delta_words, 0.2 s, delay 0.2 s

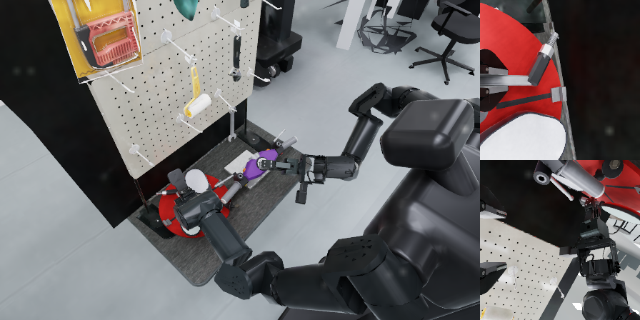R 86 827 625, -99 -8 7, 3 -86 -52, 52. L -220 987 571, -37 77 52, 81 -1 58, 13. Camera 1069, 0 79 62, 100 0 0

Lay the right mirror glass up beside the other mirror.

R right 0 open 1 L left 1 down 11 away 2 tipnear 1 tipleft 1 close 13
